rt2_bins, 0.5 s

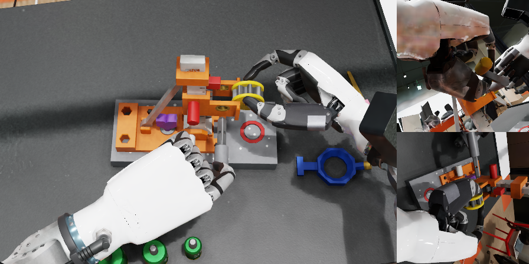R 397 -65 160, 17 97 -17, 99 -17 1, 21, tips 11 85 182, 0 122 182, -11 82 116, -28 85 117, -46 87 119. L 307 -8 154, 57 -58 -58, 11 75 -65, 10, tips 6 -88 181, -4 -117 177, -16 -83 118, -33 -83 117, -51 -87 118. Camera 94 36 769, 39 -5 -92, -14 -99 0

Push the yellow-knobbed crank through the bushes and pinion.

0 129 137 128 128 128 128 255 128 128 128 128 128 128 128 128 128 128 128 128 128 128 128 128 128 128 128 128 128 255 128 128 128 128 128 128 128 128 128 128 128 128 128 128 128
